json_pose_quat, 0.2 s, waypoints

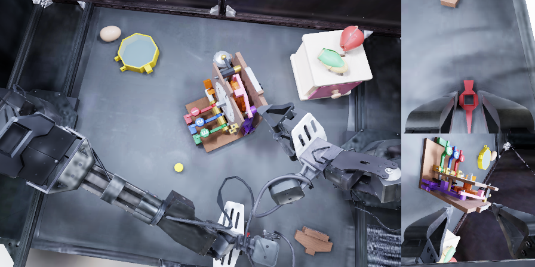R 27 -127 225, 48 62 -62, 32 53 78, 67. L -214 -125 15, -4 -47 -88, -100 10 0, 22. Camera -128 -18 718, 23 4 -97, 13 -99 -1
{"right": {"position": [0.027, -0.127, 0.225], "rotation": [0.154, 0.259, 0.862, 0.408], "gripper": 0.067}, "left": {"position": [-0.214, -0.125, 0.015], "rotation": [0.179, 0.651, -0.719, 0.165], "gripper": 0.022}}

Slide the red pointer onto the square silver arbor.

{"right": {"position": [0.027, -0.126, 0.225], "rotation": [0.150, 0.260, 0.861, 0.411]}, "left": {"position": [-0.203, -0.120, 0.045], "rotation": [0.191, 0.648, -0.717, 0.172], "gripper": 0.012}}
